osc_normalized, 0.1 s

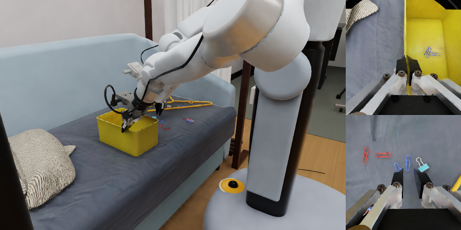R 502 24 40, 6 20 -98, 96 -27 0, 18. L 430 307 88, 59 -1 -81, -2 -100 0, 3. Camera -156 846 484, 53 -75 -40, -82 -58 0

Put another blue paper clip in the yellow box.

[0.011, 0.019, -0.035, 0.000, 0.000, 0.000, 0.64, 0.000, 0.000, 0.000, 0.000, 0.000, 0.000, 1.00]
